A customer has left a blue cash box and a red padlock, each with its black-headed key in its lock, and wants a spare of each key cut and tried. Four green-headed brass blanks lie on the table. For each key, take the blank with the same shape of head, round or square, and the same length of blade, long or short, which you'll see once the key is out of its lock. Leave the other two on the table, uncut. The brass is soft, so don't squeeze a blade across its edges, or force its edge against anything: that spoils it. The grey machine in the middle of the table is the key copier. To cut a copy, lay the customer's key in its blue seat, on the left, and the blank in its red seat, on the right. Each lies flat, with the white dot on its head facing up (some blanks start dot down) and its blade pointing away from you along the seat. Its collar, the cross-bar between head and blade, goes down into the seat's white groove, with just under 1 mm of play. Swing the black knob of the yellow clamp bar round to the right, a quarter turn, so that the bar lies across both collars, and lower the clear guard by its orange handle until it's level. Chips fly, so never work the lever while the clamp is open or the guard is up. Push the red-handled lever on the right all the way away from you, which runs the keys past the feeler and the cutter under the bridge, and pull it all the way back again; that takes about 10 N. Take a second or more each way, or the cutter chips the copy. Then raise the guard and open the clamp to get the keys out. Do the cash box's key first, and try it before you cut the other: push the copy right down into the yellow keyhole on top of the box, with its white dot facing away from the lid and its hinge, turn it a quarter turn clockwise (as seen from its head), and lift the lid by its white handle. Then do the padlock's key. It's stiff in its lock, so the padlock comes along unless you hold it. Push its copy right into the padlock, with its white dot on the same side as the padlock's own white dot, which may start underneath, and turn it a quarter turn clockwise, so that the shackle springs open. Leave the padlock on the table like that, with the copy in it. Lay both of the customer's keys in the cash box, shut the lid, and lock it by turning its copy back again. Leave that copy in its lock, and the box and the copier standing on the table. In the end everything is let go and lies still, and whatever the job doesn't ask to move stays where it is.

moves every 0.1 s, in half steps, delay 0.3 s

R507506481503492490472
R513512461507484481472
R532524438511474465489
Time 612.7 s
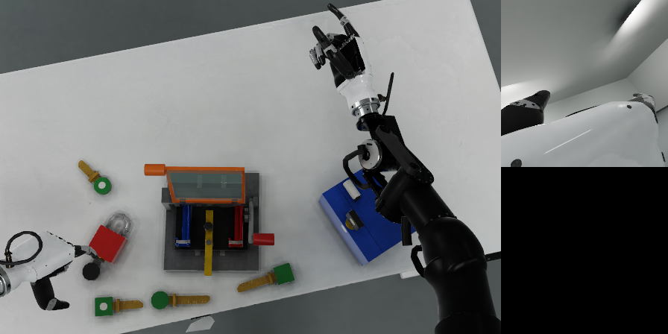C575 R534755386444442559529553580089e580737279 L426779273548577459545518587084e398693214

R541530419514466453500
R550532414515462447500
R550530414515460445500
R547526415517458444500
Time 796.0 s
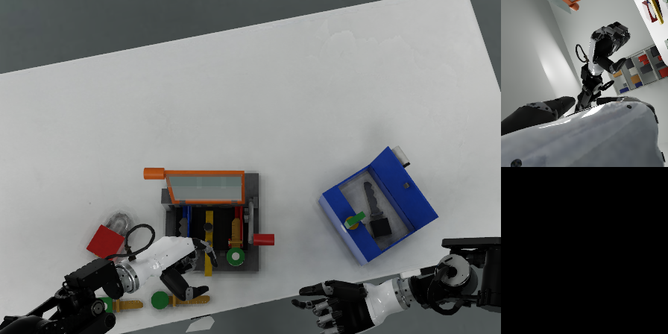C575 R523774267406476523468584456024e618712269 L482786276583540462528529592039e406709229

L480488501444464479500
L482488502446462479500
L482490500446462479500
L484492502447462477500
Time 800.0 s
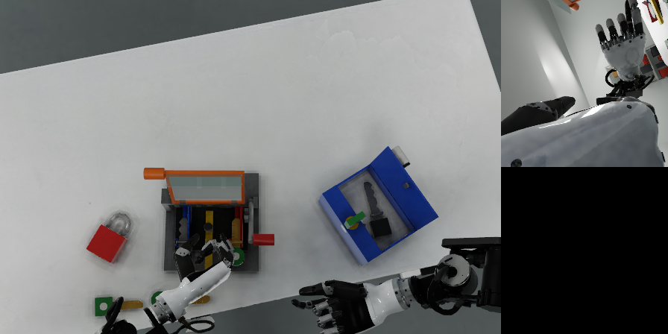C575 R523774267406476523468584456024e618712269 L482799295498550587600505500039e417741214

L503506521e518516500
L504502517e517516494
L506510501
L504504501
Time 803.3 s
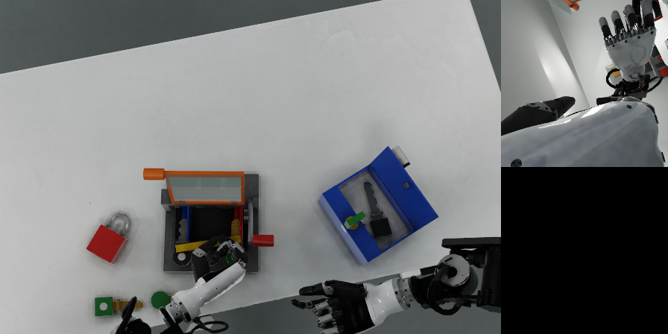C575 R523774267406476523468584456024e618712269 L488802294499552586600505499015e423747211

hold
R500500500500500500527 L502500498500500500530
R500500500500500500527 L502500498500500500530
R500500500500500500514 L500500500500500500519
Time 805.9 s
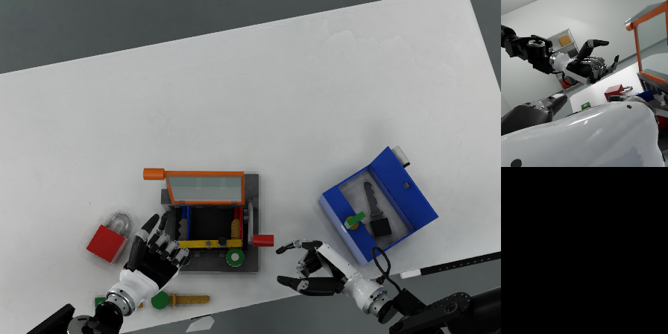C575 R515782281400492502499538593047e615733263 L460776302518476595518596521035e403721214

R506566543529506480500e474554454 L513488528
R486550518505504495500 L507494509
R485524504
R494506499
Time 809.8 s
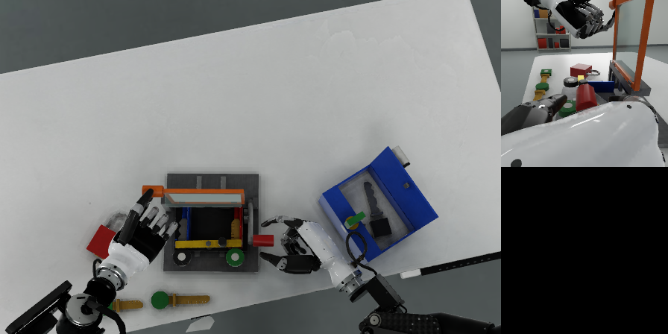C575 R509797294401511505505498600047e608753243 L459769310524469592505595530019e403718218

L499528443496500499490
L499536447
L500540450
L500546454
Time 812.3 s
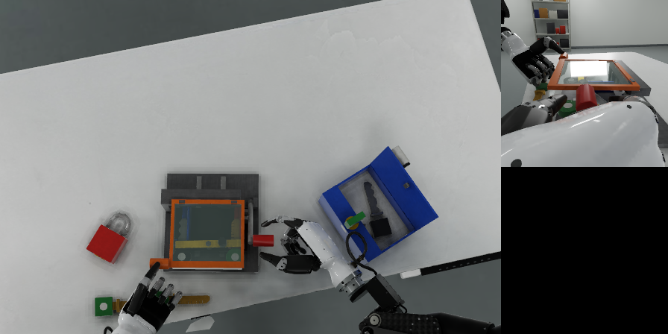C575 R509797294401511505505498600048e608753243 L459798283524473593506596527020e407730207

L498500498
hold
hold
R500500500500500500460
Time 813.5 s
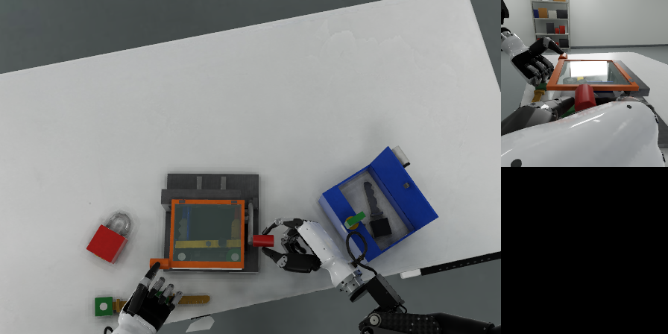C575 R509797294401511506506498600022e608753242 L459798283524472593506596527020e407731207

hold
R499494504498500498490
R501488510497500496490
R501480520497500492490
R501476526495500489490e512492500
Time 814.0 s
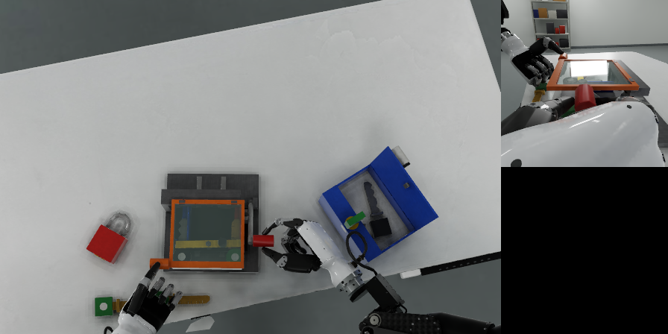C575 R509797294401512506506499600022e608752243 L459798283524472593506596527020e407731207

R502470534494500487490e512492500
R501472538490500487490
R502474545490500485490
R501474551490500483490
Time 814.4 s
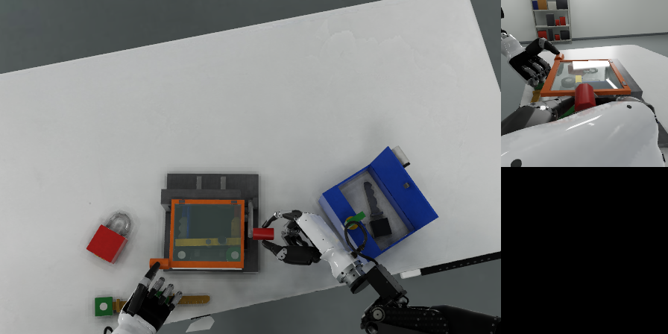C575 R509793297402519504505503600022e610750245 L458798283524472593506596527020e407731207

R501480551490498483490e495484536
R501486551490498483490e491486537
R501492551490500485490
R501494553490498483490
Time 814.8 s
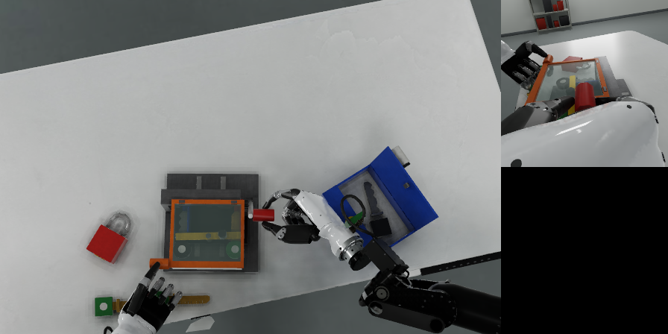C575 R509788306405530502505510599022e611746252 L458798283524472593506596527020e407731207

R501500553488498482490
R501504553488498482490
R501510553490498483490
R501514551490496483490e469466552
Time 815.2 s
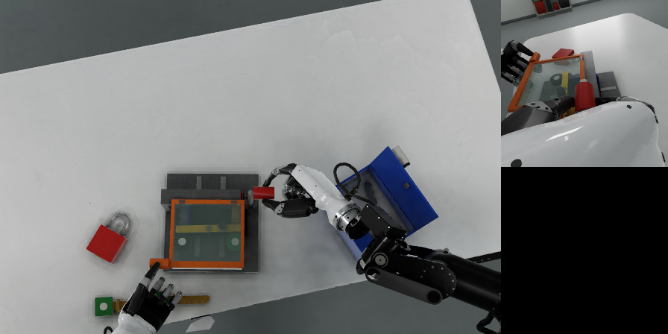C575 R509787316409541497505517598022e608742260 L458798283524472593506596527020e407731207

R502520549488496482490e467464554
R502522547490496481490
R501526542490496483490
R501528538490496485490
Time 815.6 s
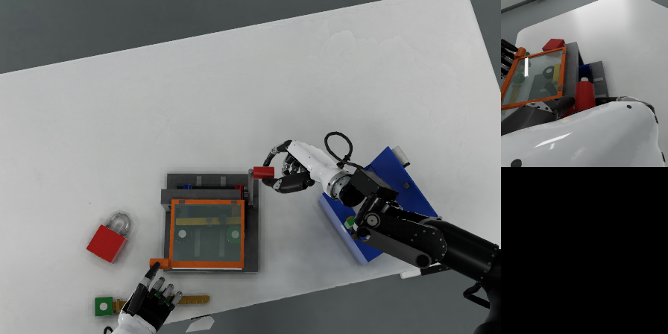C575 R509789327415552490504526596022e602737270 L458798283524472593506596527020e407731207

R500524528492498487490e466476530
R500520518493498489490e473476525
R501510510499498494490
R502504502
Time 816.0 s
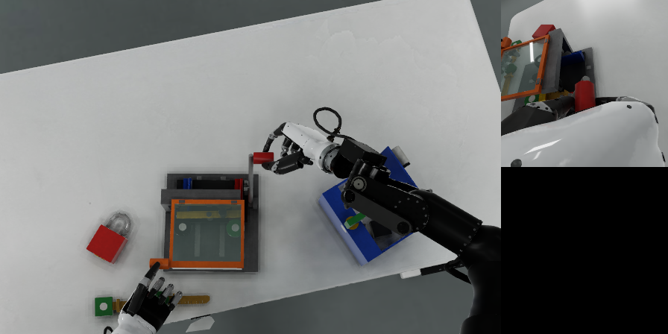C575 R509793334421559484505531595022e595734277 L458798283524472593506596527020e407731207

hold
hold
R502504502
R501508504498500498490
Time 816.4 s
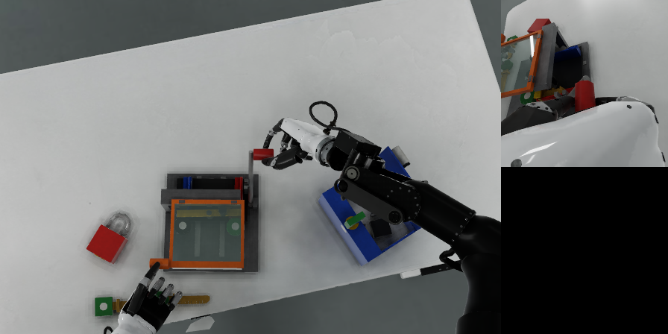C575 R509795336423561483505533594022e592731279 L458798283524472593506596527020e407731207

R501508504
R501508504496500498490
R501508504497500496490e488482513
R501508506e488480513
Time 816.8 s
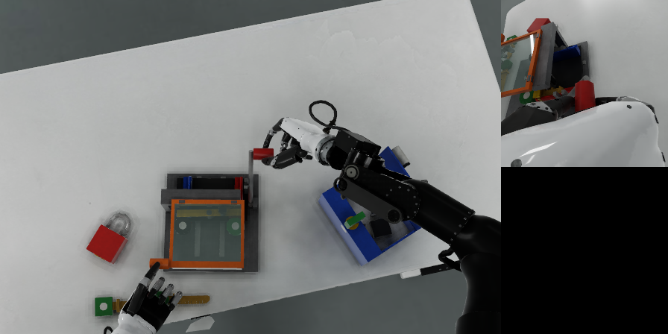C575 R509796336423562482505533594022e591731280 L458798283524472593506596527020e407731207

R501508504499498496490
R501508504
R500500500
R500500500500500500490
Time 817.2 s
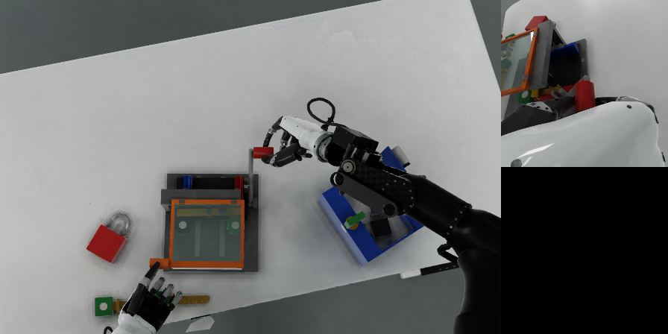C575 R509796337424563481505535594022e590728281 L458798283524472593506596527020e407731207

hold
hold
hold
hold
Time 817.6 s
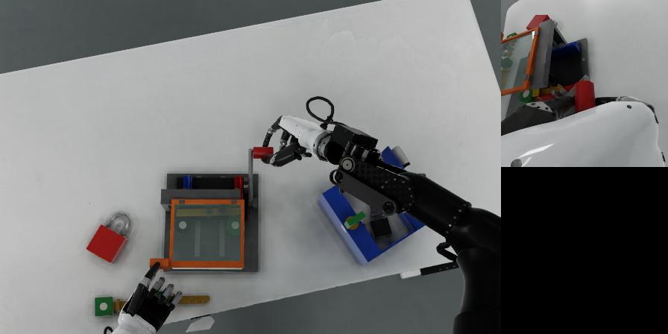C575 R509796337425563480504535594022e589728282 L459798283524472593506596527020e407731207

R501496496502502502490
R501490490505504505490
R500484482507506509490
R501480478507506511490
R502478470508504513490e538488491
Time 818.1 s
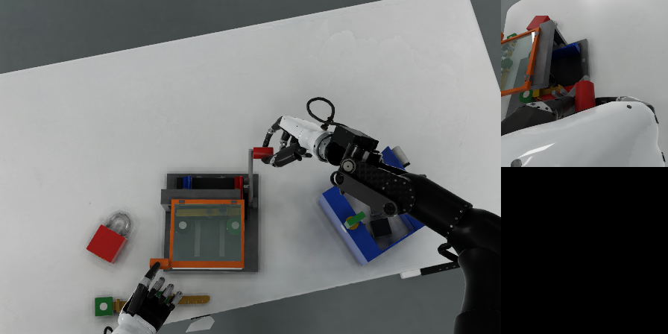C575 R509796336424562481504534594022e591728281 L458798283524472593506596527020e407731207

R501476464510504513490e540484489
R501476458510504513490
R502478454510504515490
R500484452510502517490
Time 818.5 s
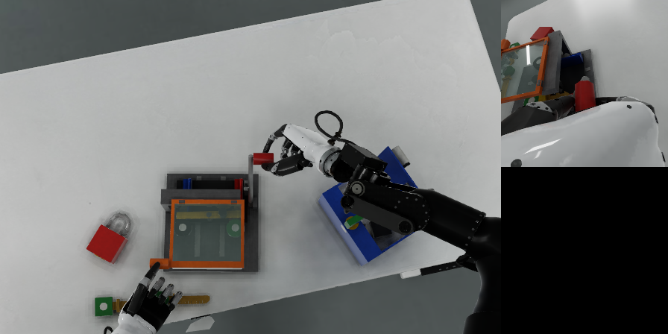C575 R509792332419557488506528596022e597728278 L458798283524472593506596527020e407731207

R502488452510502517490
R500494450510504517490
R501498448510504517490
R497500445508500517490
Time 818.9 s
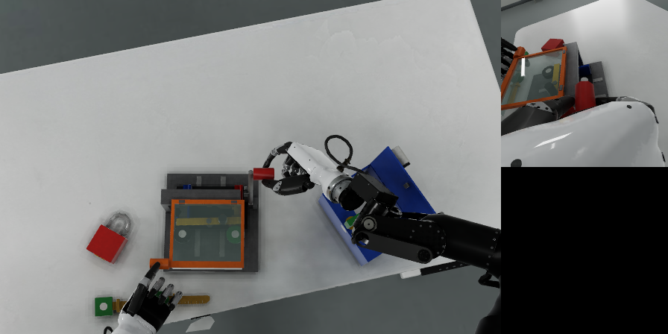C575 R509788323413548495506521598022e605729274 L459798283524472593506596527020e407730207

R497506443508500515490
R497512445510502515490
R497516445508502517490
R497522445506500517490e509554435
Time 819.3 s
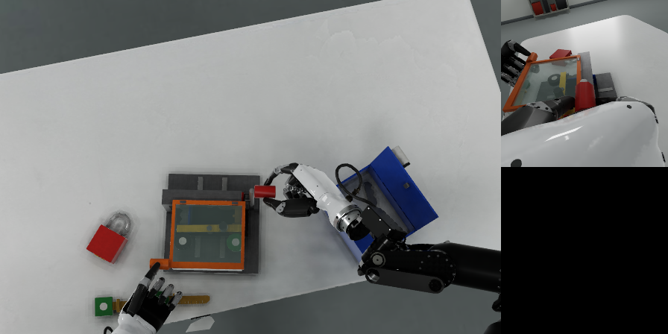C575 R510787314407538501506514599022e609734267 L459798283524472593506596527020e407730207

R497526447508500517490e504558426
R497534447506502517490
R499536449506500515490
R498538455506500515490
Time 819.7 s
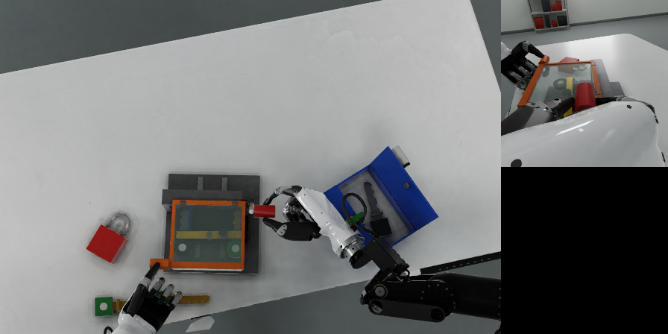C575 R509788305404526504506505600022e611741258 L459798283524472593506596527020e407730207

R499540462504500515490e479548427
R499534474503502510490e479540431
R499530480499502508490
R499518492
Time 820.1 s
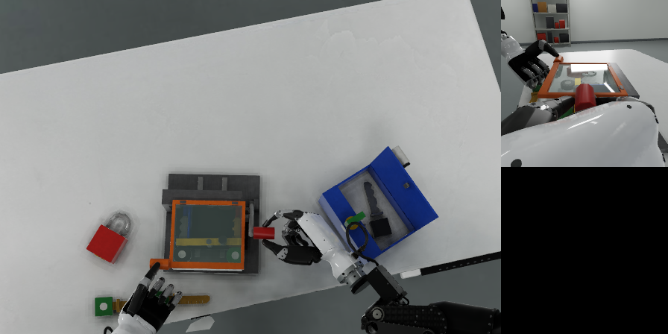C575 R509794296401514505505498600022e610750247 L459798283524472593506596527020e407730207

R500510500e494508487
R500508500
R500508500
R500508500
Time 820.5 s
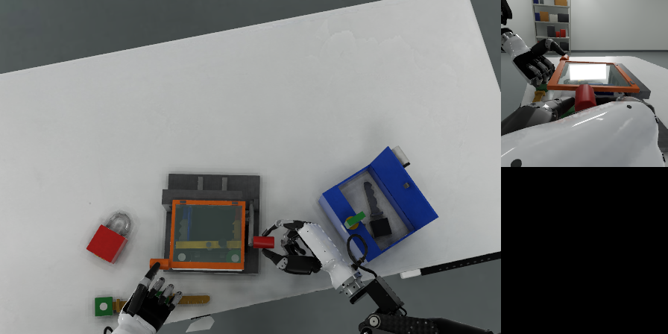C575 R509797293400508505505496600022e607755239 L459798283524472593506596527020e407730207

R500508500
R500508500
R500508500
R500508500498502498536
R500508500498502498536
R500508500498502500525
R500502500500500500507
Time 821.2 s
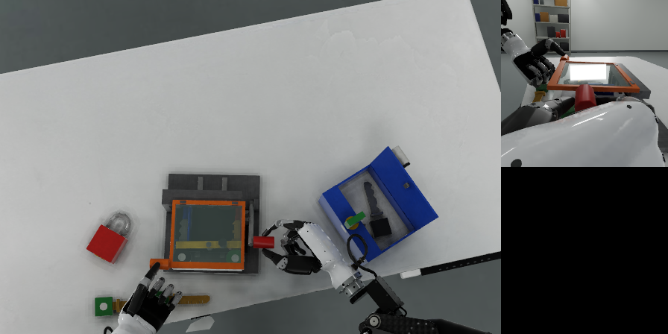C575 R509797293400508506505496600023e607755238 L459798283524472593506596527020e407730207

hold
hold
hold
R516498500 L500490502
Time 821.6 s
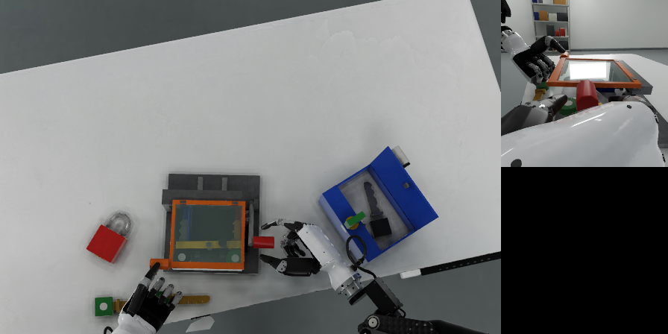C575 R509798293401509506506497600047e607755237 L459798283524472593506596527020e406730207

R532496500 L500480502
R540498499 L499468504
R537498497e521492466 L499462506
R523500497e507500463 L498452512
R508504497 L500444518504502501490
R499502496 L499440526
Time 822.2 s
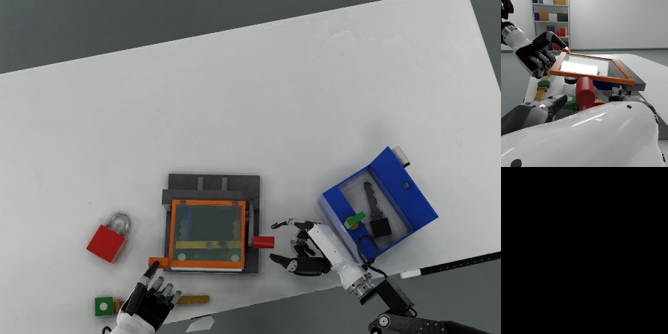C575 R514797293401509506505496600047e610753236 L459794283524473593506596526020e405728207

L498440532
Re494506481 L499440542
Re493508477 L498442548
L499448554506498501490
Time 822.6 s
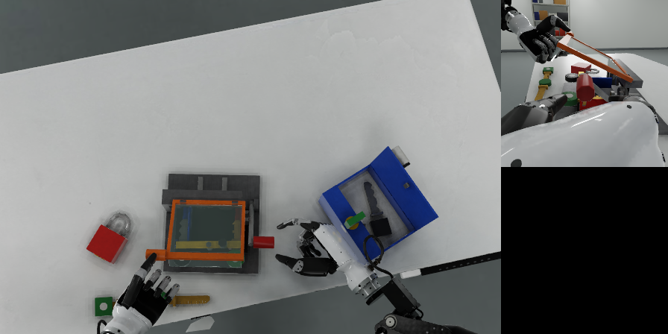C575 R516797293401509506506497600047e611753232 L459784286525473593506596527020e402722207

L499456556
L498464560
L498470564
Re493506479 L497478566504500501490
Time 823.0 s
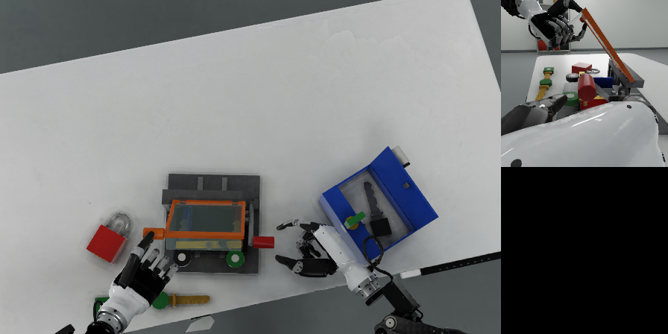C575 R516797292401509506506497600047e610754230 L459774295525471593506596528020e401718210

Re493506479 L497484568
L498494564
L498498562
L498502548
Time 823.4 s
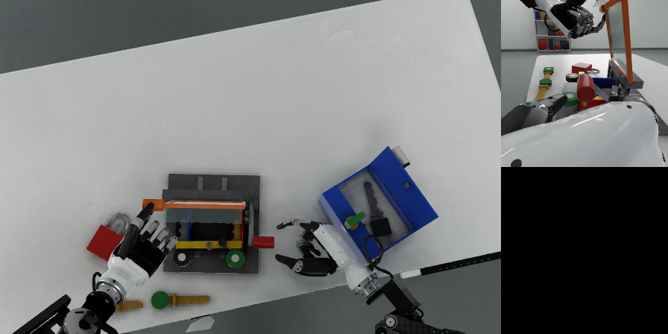C575 R516797292401509506505497600047e609754228 L459769307525470592507595529020e402718216

L497504538502498500490
L495502522
Re496504487 L497500510
Re495504489 L496500503
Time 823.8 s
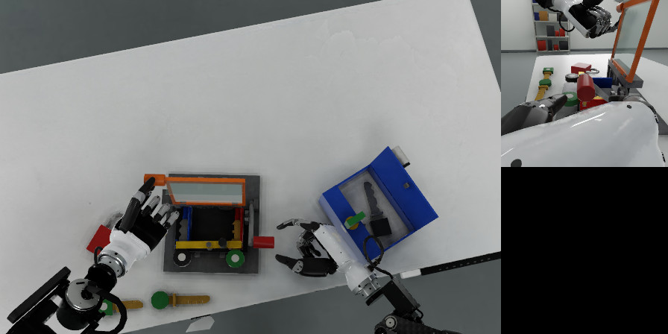C575 R516797292401509506506497600047e609755227 L459769317525469592507595530020e405719222

L496500503
L496500503
L496500503
L496500503
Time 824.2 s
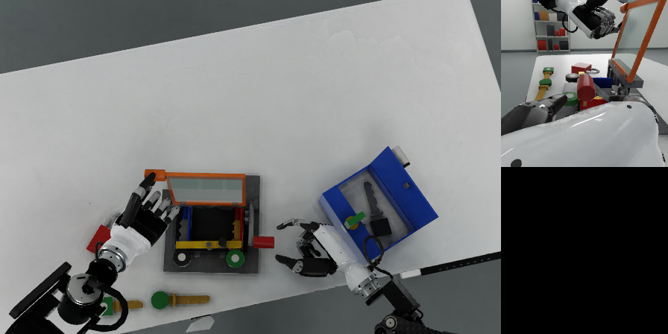C575 R516797292401509506506497600047e608755226 L459769318525469592507595530020e406720223

L496500503
L496500503
L496500503
L496500503500498500532
L496500503500498500532
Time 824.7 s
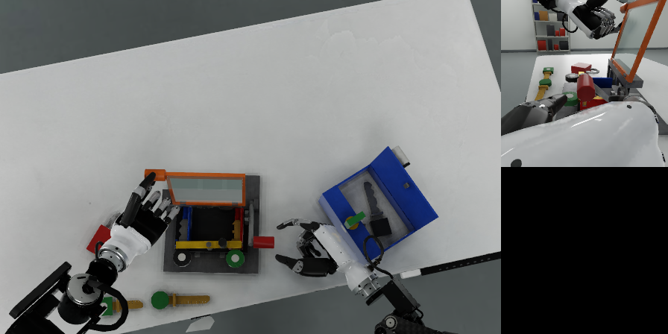C575 R516797292401509506506497600047e608755226 L459769318525469592507595530020e406720223

L496500501500498500521
L504498499500502500506
L504498499
hold
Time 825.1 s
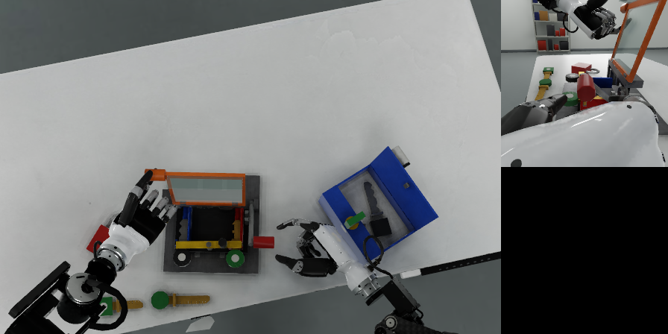C575 R516797292401509506506497600047e608755226 L458769319524469592506595530040e406720223

hold
L499506480
L495512459500500498500
L514526439485494476500
L537530430474488454500
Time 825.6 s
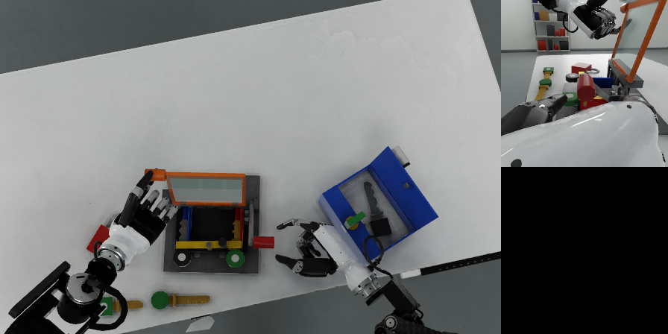C575 R516797292401509506506497600047e608755226 L459769318525469592506595531041e406720223

L555532433469484444500
L554534439466482439500
L558534445464484437500
L555536447466484437500
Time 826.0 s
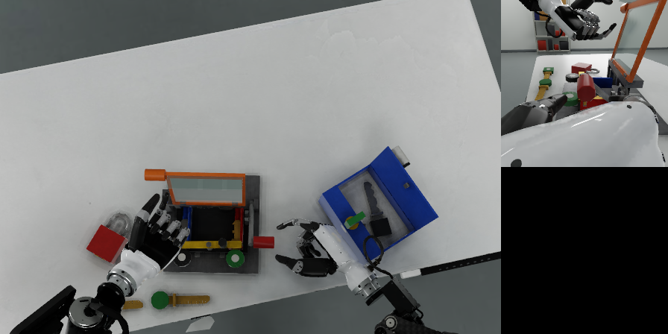C575 R516797292401509506506497600047e608755226 L463773307513475596526594521041e405723217

L551538450466484437500
L549540450466484437500
L546542454466484439500
L544544453464482439500
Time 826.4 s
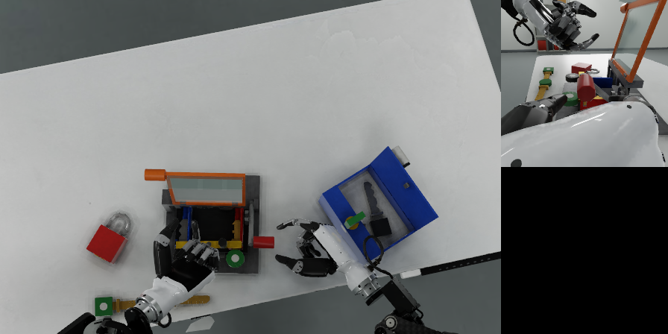C575 R516797292401509506506497600047e608755226 L474779297494499600564577505041e407730211

L544546455464482437500
L544548455466482437500
L536552472470484448500
L530554490473488456500
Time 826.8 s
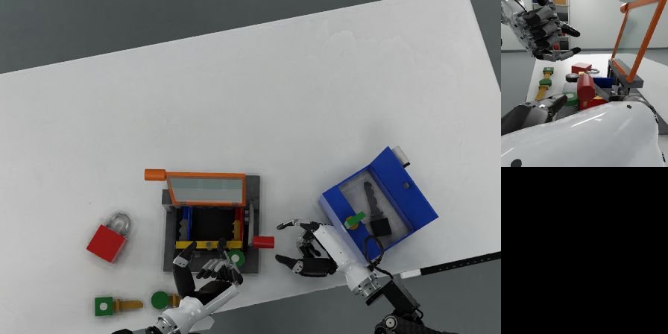C575 R516797292401509506506497600047e608755226 L483786288488528595591541499041e412738205

L516540514485494476500
L506528531497498494500
L501510524
L503502510
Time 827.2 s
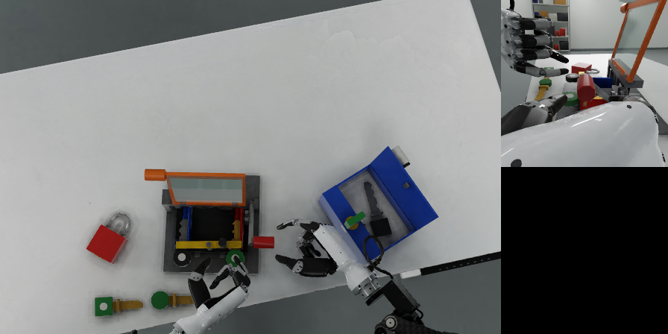C575 R516797292401509506506497600047e608755226 L488796284493550587600508504041e418745202

hold
hold
hold
hold
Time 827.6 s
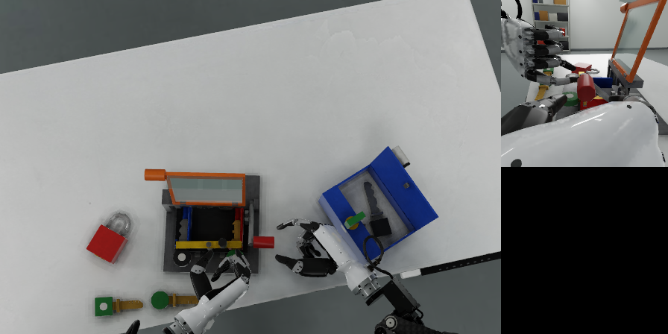C575 R516797292401509506506497600047e608755226 L489798287493550586600506504041e421747204

L501504510500500498496
L500510518
L499510522
L501510522
L502508518
L502506514
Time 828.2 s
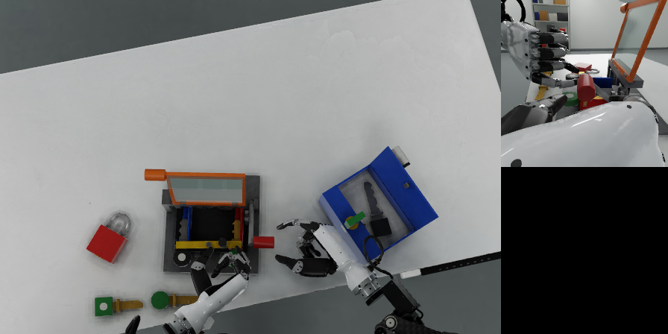C575 R516797292401509506506497600048e608755226 L489800290494550586600506504041e422747206

L501502508
L499500504
hold
hold
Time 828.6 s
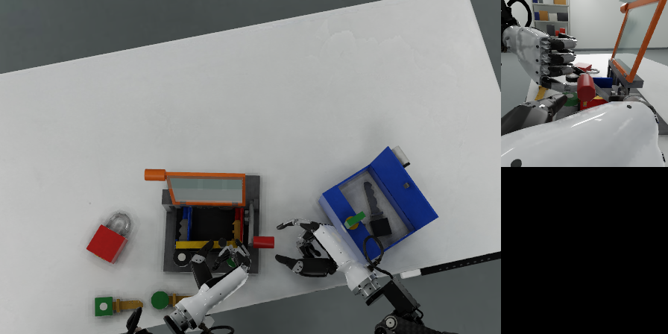C575 R516797292401509506506497600048e608755226 L489802293494550586600505504041e424748208

L500500502498498500460
L500500500498498500460
L502498500500500500490
L500498500500500500490
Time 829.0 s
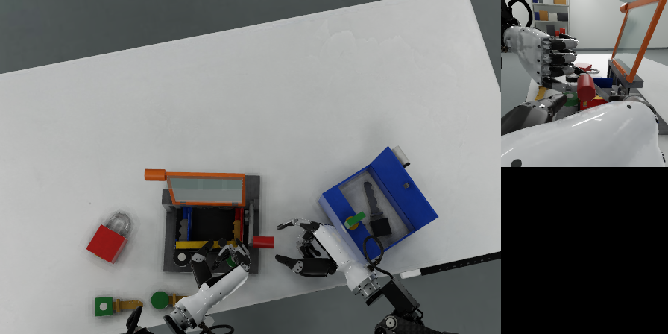C575 R516797292401509506506497600048e608755226 L489802293494550586600505504028e424748208

L500498500500500500490
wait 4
L499500504
L501500508
L498500514
L498500518
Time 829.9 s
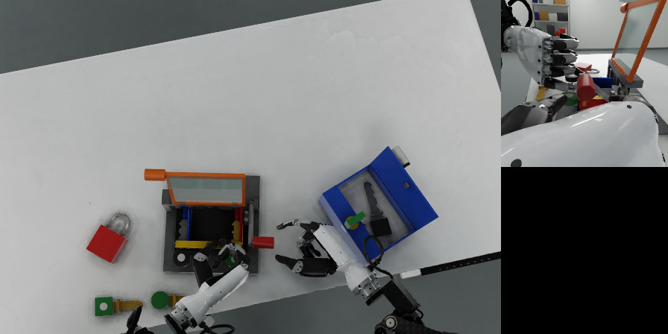C575 R516797292401509506506497600048e608755226 L489802293493551586600506505015e424748209

L493500521
L489500523
L481500524
L477500521502500500490
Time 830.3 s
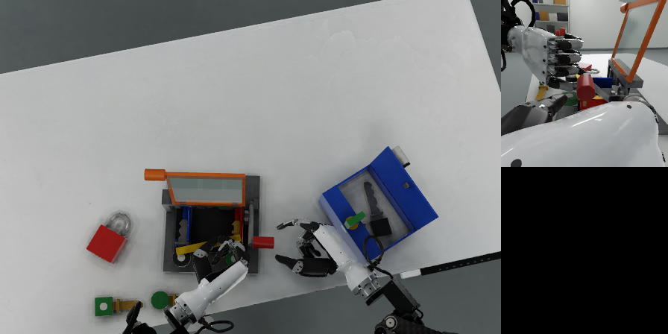C575 R516797292401509506506497600048e608755226 L488802295494551586600506504015e424748210

L474500517
L470500512
L473500509
L475500507e499502490
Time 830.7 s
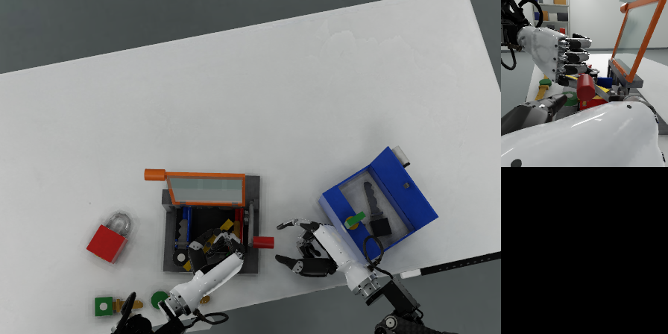C575 R516797292401509506506497600048e608755226 L486802299495551586600505503015e424748212

L488500502e501504490
L496502501
hold
hold
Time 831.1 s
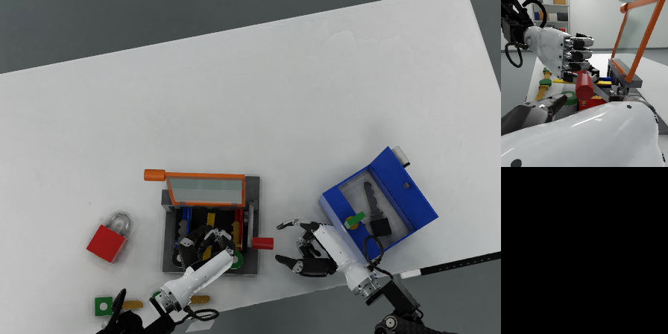C575 R516797292401509506506497600048e608755226 L482802300494550586600506504015e423747212

R500500500500500500495 L500500500500498500531
R500500500500500500495 L500500500500498500531
L500500500500500500520
L500504498498500500505
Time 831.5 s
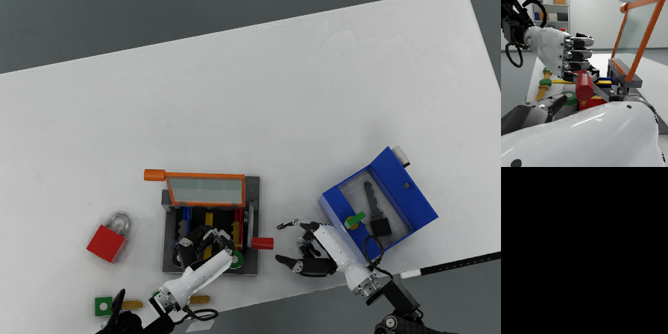C575 R516797292401509506506497600048e608755226 L482802300494550586600506504016e424747211

hold
hold
hold
R496494499509496495500 L501490480500502502500
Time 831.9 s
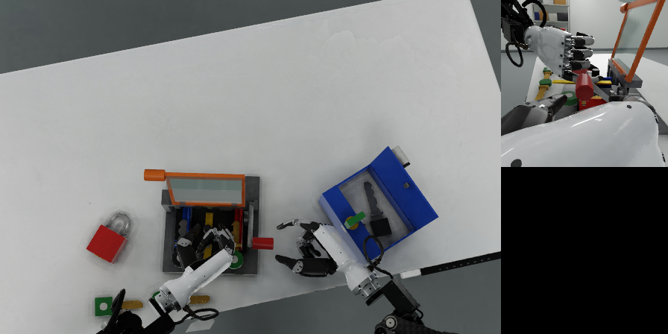C575 R516797292401509506506497600048e608755226 L482801300493550586600505505035e424747211

R490488499520490488500 L501478462502504502500
R484478498537482479500 L488468440506524517500
R478470495548476472500 L475464426508544529500
R476472495551474466500 L464468435513554538500
